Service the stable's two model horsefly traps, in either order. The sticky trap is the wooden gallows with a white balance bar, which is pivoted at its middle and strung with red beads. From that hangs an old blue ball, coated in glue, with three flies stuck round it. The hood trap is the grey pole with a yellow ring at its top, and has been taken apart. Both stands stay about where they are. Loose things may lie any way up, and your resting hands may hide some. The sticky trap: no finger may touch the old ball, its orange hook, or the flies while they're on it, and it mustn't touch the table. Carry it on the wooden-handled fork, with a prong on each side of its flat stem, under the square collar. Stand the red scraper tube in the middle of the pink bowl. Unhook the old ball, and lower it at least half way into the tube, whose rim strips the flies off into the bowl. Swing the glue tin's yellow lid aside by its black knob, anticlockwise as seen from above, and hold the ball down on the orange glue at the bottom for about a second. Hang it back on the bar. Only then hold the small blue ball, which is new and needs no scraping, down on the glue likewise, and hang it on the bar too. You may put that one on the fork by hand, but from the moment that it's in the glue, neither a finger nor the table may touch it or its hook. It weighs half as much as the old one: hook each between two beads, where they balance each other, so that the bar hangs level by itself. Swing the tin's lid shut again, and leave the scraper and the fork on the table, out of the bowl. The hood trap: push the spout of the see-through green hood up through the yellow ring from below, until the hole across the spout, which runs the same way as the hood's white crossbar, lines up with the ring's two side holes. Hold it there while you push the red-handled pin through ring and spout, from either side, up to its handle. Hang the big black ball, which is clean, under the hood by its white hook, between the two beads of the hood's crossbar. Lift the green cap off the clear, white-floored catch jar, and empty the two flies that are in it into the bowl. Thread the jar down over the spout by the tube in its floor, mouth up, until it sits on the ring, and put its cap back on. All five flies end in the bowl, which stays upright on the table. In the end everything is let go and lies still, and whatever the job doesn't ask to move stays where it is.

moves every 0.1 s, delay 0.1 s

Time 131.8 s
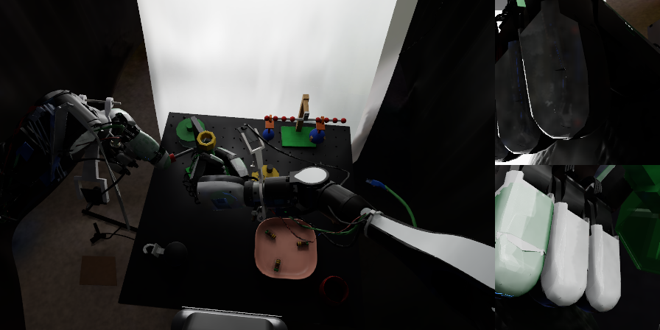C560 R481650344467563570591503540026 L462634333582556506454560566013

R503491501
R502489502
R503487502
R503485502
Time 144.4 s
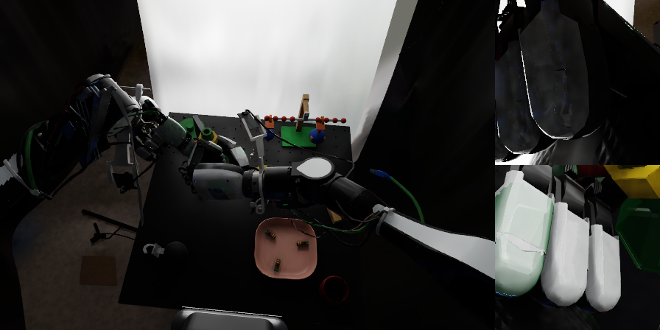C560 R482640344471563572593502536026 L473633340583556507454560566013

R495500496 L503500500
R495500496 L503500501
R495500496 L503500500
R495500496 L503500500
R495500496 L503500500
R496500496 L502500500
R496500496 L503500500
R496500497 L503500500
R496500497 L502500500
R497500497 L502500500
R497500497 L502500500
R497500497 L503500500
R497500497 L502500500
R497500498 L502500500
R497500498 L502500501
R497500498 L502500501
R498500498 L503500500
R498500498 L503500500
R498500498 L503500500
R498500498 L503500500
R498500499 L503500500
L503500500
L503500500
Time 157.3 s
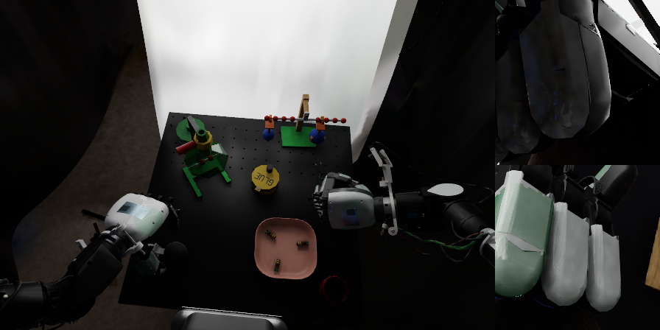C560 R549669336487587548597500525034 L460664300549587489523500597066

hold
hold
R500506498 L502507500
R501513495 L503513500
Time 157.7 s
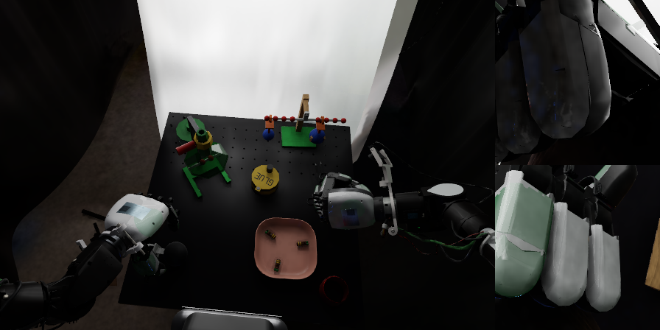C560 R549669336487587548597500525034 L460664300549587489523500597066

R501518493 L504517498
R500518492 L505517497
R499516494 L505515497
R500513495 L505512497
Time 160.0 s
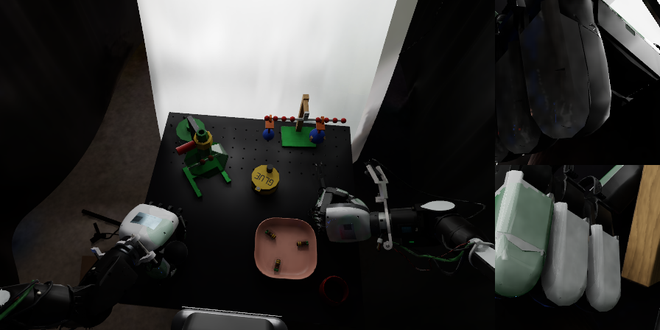C560 R549678331488588547597500525016 L463674300549587489524498597048

R486470482496494497490 L508492500512508503490
R489471487498495499490 L508496499509507502490
R488473485497495498490 L507499497508507502490
R485476480495493497490 L508498499510508503490
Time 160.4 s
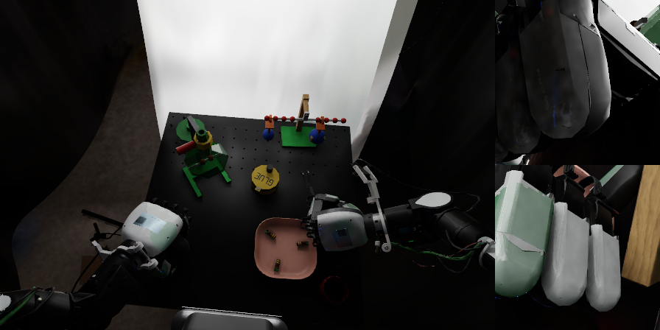C560 R543672323489592537594498534016 L465671301544590498534485593048

R483474481496493498490 L507498500510507502490
R481474479496493499490 L508499499510507502490
R480475477495492498490 L507499499511508503490
R480476477495492498490 L507499499510508502490
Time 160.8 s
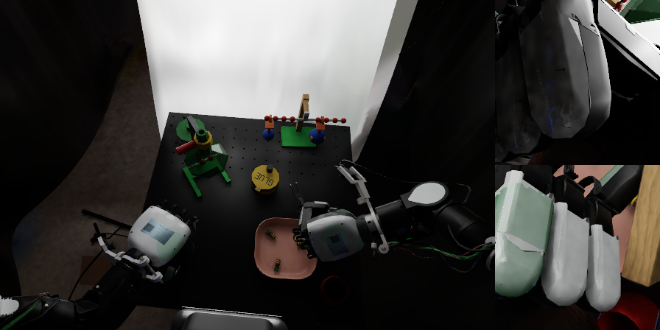C560 R536666314491596527590496544016 L467670301540591507545473585048

R478475478495492499490 L507499500510507502490
R478476477494491498490 L506499500511507503490
R479478477495491499490 L507499500510507502490
R477478477495491499490 L507499499509507502490
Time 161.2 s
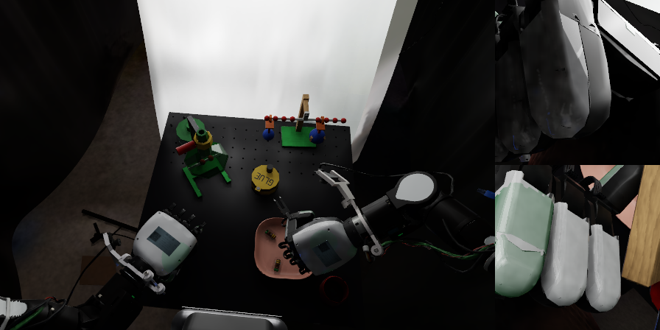C560 R527658304494599515583497555016 L470669301538591518556462574048

R477479475494491498490 L507499500510508503490
R476479476495490498490 L507498501510508503490
R475480475494490498490 L506498501510507502490
R474480474494490498490 L506498501511507502490
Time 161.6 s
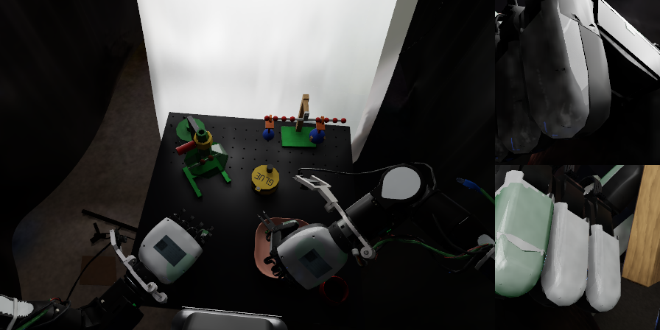C560 R520652294499600504578498563016 L473669302536589527566455561048

R476481475495490498490 L506499501510507502490
R484487485497493500490 L508499501512509503490
R493493495500496501490 L509497502515511504490
R499498500 L509498501515511504490
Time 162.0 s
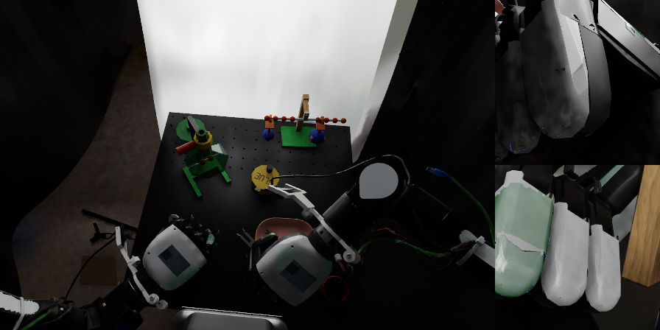C560 R513648288500600499572501570016 L475668302536586537574450545048

L509498502515511504490
L509498502516511504490
R501498500 L508498503516511504490
L509498503515511504490
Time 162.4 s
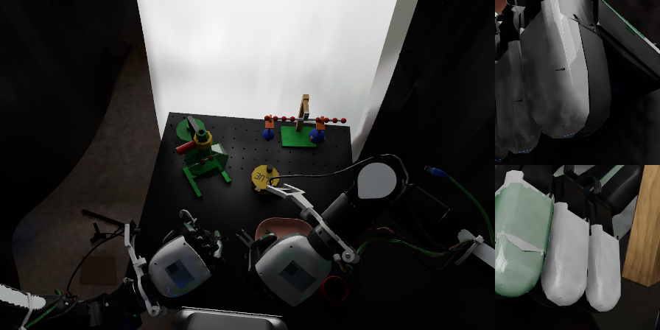C560 R513648288501600499571500570016 L478666303538578550583447520048

L509497503516511504490
L509497503516511504490
L509497504516511504490
L509496505516510504490
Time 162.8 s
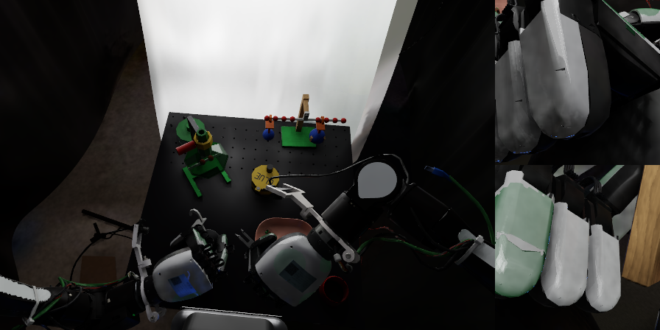C560 R513647288500600499571500571016 L482666303543567560587452491048

L509496505517510504490
L509496504516511504490
L509497504516511504490
L509496505517511504490
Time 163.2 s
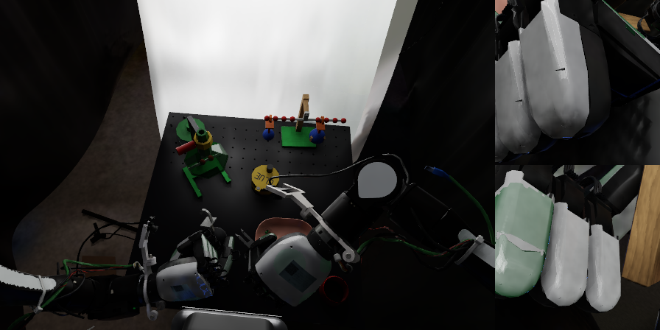C560 R513647288500600499571500571016 L485664303549557566587460470048

L509495505517511504490
L509495506517511504490
L509495506516511504490
L509495506515509504490
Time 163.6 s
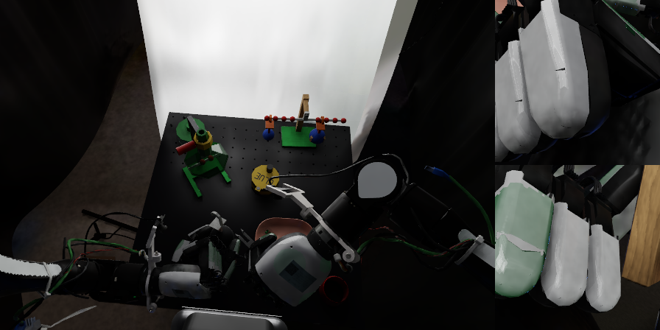C560 R513647288500600499571500571016 L489663304558543569581477446048

L508495506514508503490
L507495504511507502490
L507495504511507502490
L507495504512508502490
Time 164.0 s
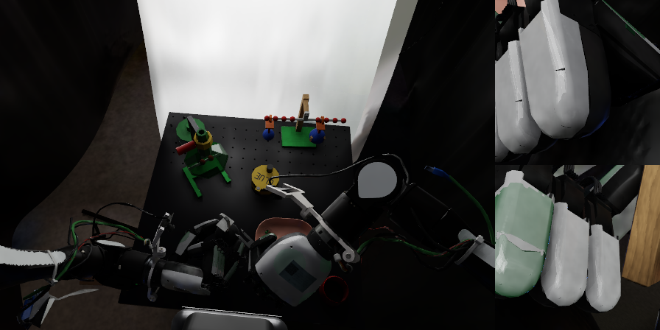C560 R513647288500600499571500571016 L491662305564534569575491434048

L506495504511507502490
L504496504506503501490
L502497503
L502497501
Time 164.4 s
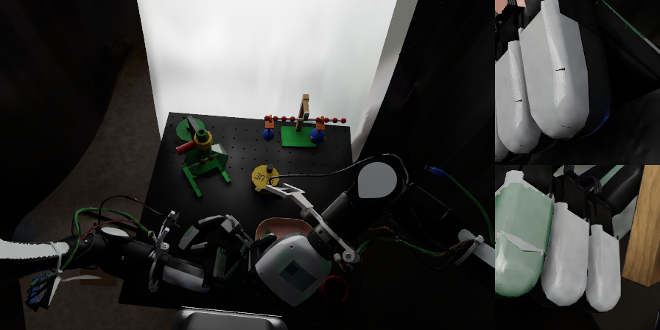C560 R513647288500600499571500571016 L493662306567530568571499430048

L501498500
L501498500
L501498500
L501498500
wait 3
R497500503
R495499505500500499490
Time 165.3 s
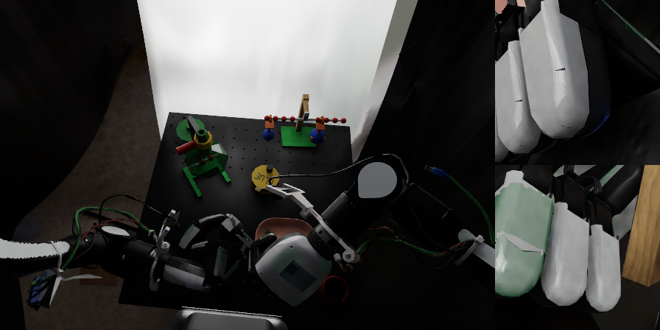C560 R513647288500600499571500570016 L493661307567529568571499430047

R494499506501499498490
R492499505
R490499507
R489500509
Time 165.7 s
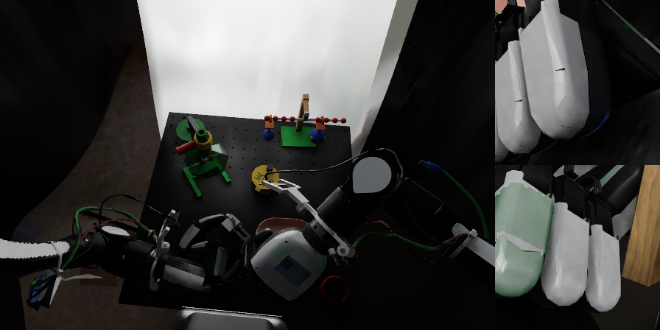C560 R512647290502600500571499571016 L493661307567529568571499430047

R488500510
R488500509
R491500507
R493500506
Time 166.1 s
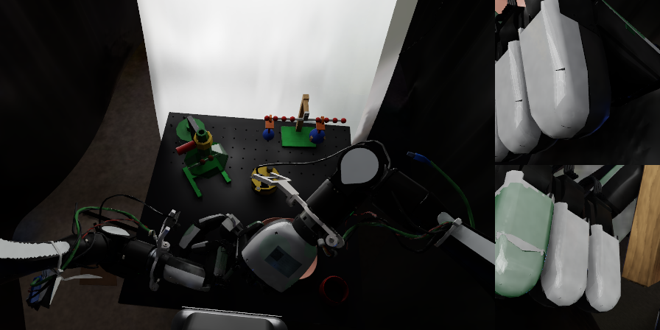C560 R508647293502600500570499571016 L493661307567529568571499430047

R493501506
R493501506
R494501505
R497497503
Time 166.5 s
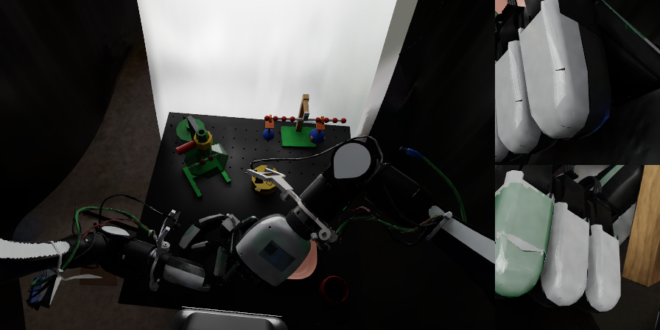C560 R506647295502600500570499571016 L493661307567529568571499430047

R499494501
R499494500
R500497500
R500499501
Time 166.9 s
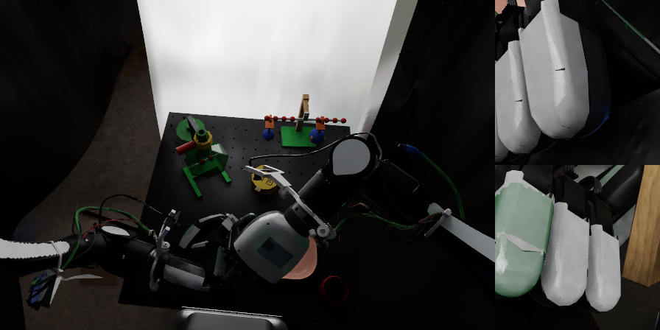C560 R506645295502600500570499571016 L493661307567529568571499430047

hold
hold
L500501500500500500530
L500500500500500500530
L500500500500500500524
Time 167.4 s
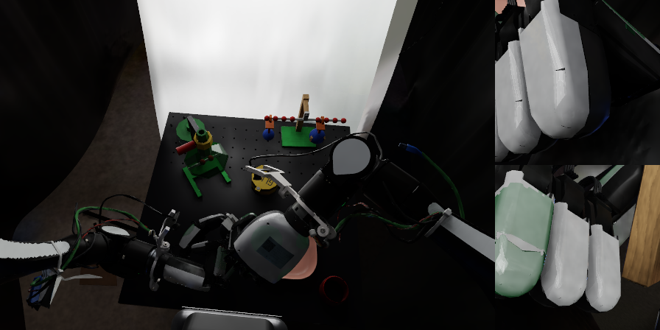C560 R506645295502600500570499571016 L493661307567529568571499430057

L500500500500500500515
L500500500500500500510
L500500500500500500507
L500500500500500500506
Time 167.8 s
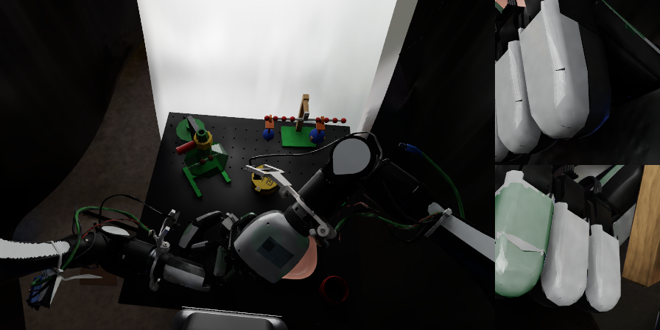C560 R506645295502600500570499571016 L493661307567529568571499430067

L500500500500500500505
L500500500500500500505
L489496490500500500505
L479492480500500500505
L481494484
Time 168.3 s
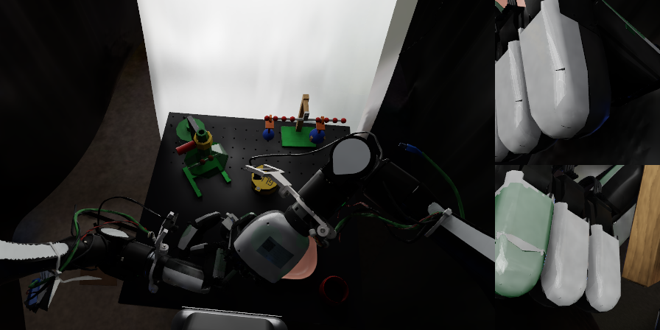C560 R506645295502600500570499571016 L492660304568528568571499430068

R497503505500503500490 L475495498498496503500
R494506510501506500490 L468494507498492503500
R491510514501508501490 L465497518498490504500
R489512516501509501490 L469501525497490505500
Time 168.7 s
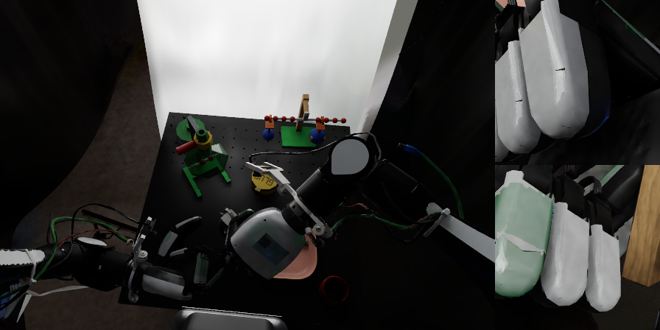C560 R504646298501600501574498567016 L482658303563531571575498434068

R488513518501510501490 L472501530497490505500
R491510512500507501490 L480500522498493503500
R491510512500507501490 L480501523499493503496
R490511515501508501490 L478502526497491504500
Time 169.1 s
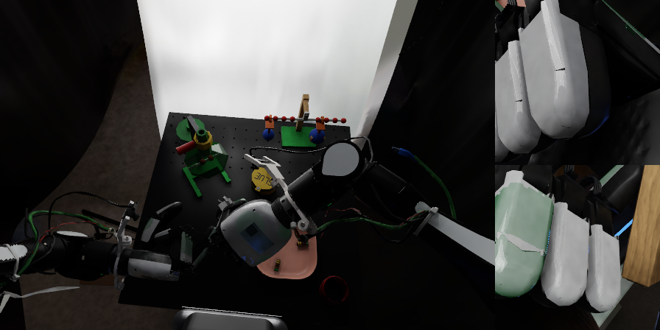C560 R501650304500600502582499557016 L473658313552537577583499444068

R488513518501510501490 L475502530497489504500
R491510512501506500490 L481500522499492503500
R493507507500504500490 L481501522499493503500
R494505505500503500490 L478502526497492504500
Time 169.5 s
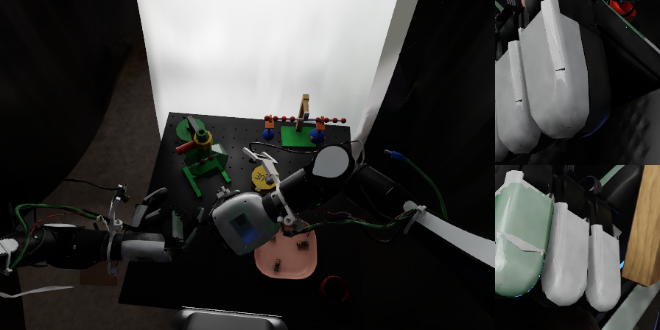C560 R498654310499600503588499548016 L466659322542543580589500454068

R494505507500504500490 L475501531497489504500
R496504505 L481499523499492503500
R497503502 L482499523499493503500
R498502499 L479501527498491503500
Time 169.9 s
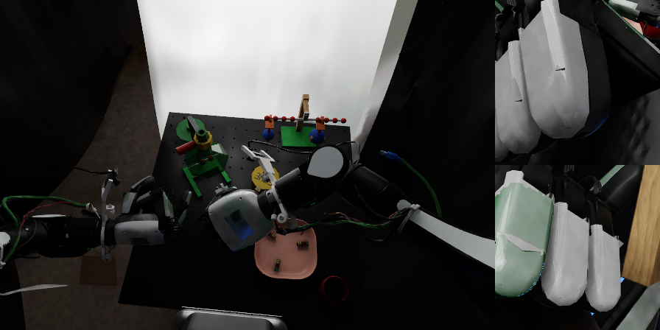C560 R497655312499600503590499545016 L458660331531548582593502464068

L475500532498489504500
L482500523498493503500
L483500522499493503495
L479501527498491503495
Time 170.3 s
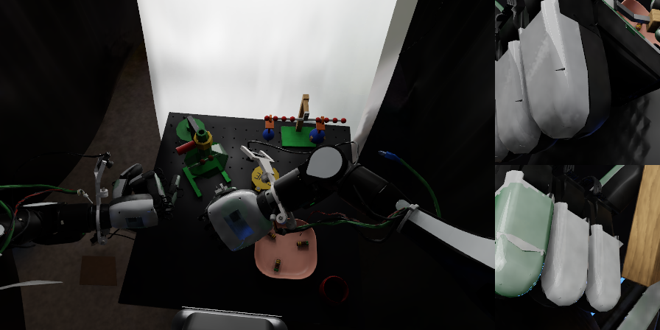C560 R496655312499600503590499544016 L451661340520552583597505474068

L477501530497490503500
L483500523499492502500
L487500518499494502500
L489502516498495502500
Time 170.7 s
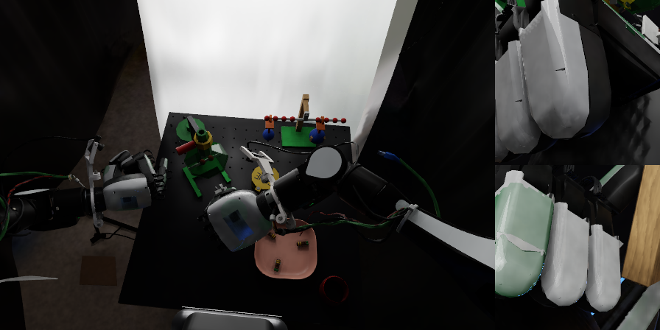C560 R496656312500600503589499545016 L443661349508556583599507486065

L489500516499495502500
L490499514500495502500
L492500511500496501500
L494501509
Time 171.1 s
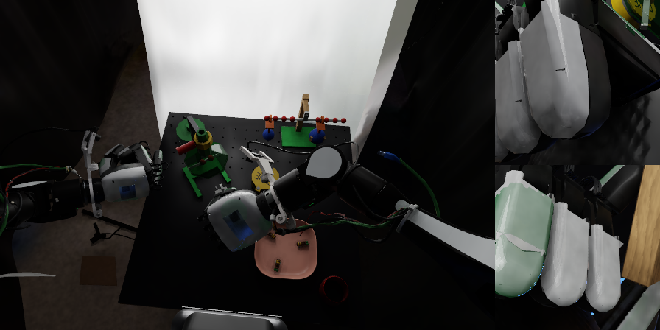C560 R496656312500600503590499545016 L439661355501558582599509492065

L495501508499498501500
L496500507
L496499507500498500500
L495500507500497500500
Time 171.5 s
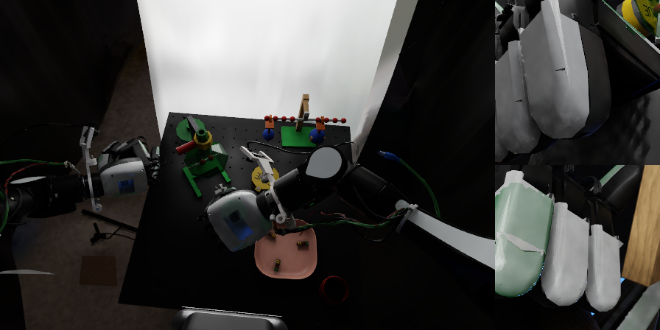C560 R496656312500600503590499545016 L437662357499559581599510494065

L497501505
L499500503
hold
hold
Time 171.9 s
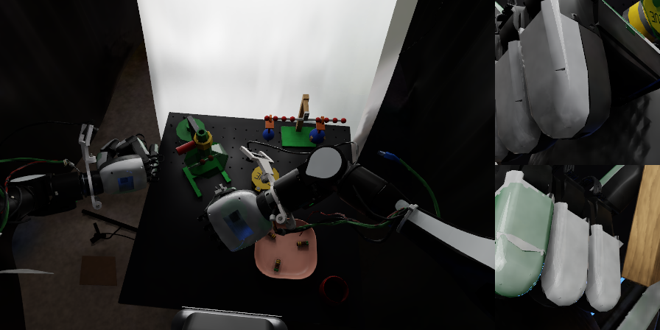C560 R496656312500600503590499545016 L436662359497559581599510496065

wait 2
R499503503500499500490
R498506506500497500490
R497507507500497500490
R497508507500497500490
R493505510
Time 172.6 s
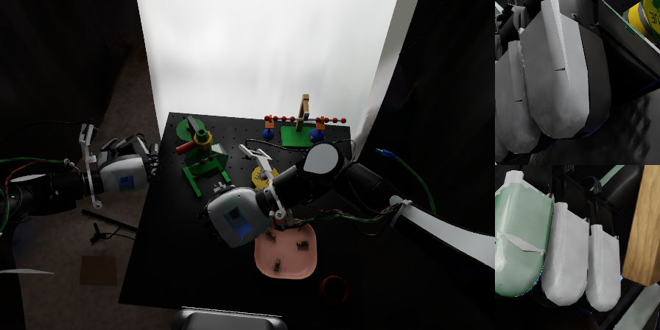C560 R495658315499600504588499547016 L436662359497559581599510496065

R491501514
R489499517
R488498517
R487498517
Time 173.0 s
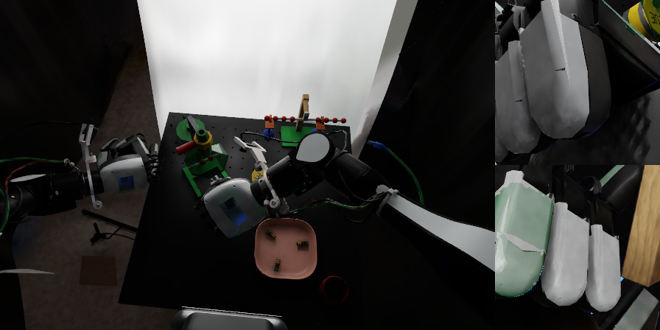C560 R493659320499600503588499547016 L436662359497559581599510496065

R487498516
R490496511
R493495505
R497491501
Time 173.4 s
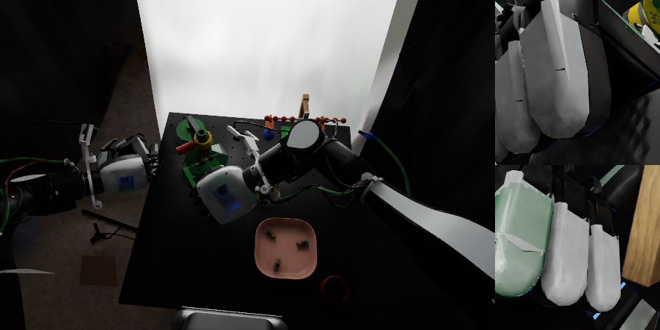C560 R490658325499600503588499548016 L436662359497559581599510496065

R499487500
R501485501
R502484502
R499490504
